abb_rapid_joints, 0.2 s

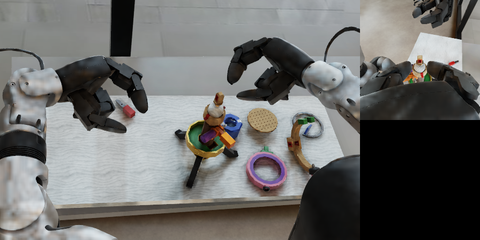R joints -69 -43 43 -2 41 57 3, 348 -5 245, -27 82 -50, 95 31 0, 24, tips -20 83 123, -18 114 115, -53 60 56. L joints -51 65 -45 34 -55 -11 -59, 292 162 237, -58 -73 -36, 76 -65 9, 36, tips 3 60 128, 3 103 132, 42 40 58. Camera -135 202 780, 61 -16 -78, -8 -99 14
T_ROB_R: MoveAbsJ [-69.3,-43.1,42.7,-2.1,40.8,56.6,3.0], vmax, fine, tool0;
T_ROB_R: g_MoveTo 23.9;
T_ROB_R: Set_thumb [-19.9,82.7,123.3];
T_ROB_R: Set_index [-17.8,113.8,115.0];
T_ROB_R: Set_middle [-53.4,59.9,56.5];
T_ROB_L: MoveAbsJ [-51.1,64.6,-45.3,34.3,-55.0,-11.1,-59.3], vmax, fine, tool0;
T_ROB_L: g_MoveTo 35.9;
T_ROB_L: Set_thumb [3.3,59.7,128.4];
T_ROB_L: Set_index [3.1,103.5,132.0];
T_ROB_L: Set_middle [42.3,40.4,58.4];

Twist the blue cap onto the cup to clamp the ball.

T_ROB_R: MoveAbsJ [-69.4,-43.4,42.8,-1.8,40.4,56.0,3.5], vmax, fine, tool0;
T_ROB_R: g_MoveTo 33.7;
T_ROB_R: Set_thumb [-19.8,83.1,123.3];
T_ROB_R: Set_index [-17.6,113.2,114.8];
T_ROB_R: Set_middle [-53.3,59.9,56.4];
T_ROB_L: g_MoveTo 41.2;
T_ROB_L: Set_thumb [3.2,60.3,128.3];
T_ROB_L: Set_index [3.0,103.4,131.9];
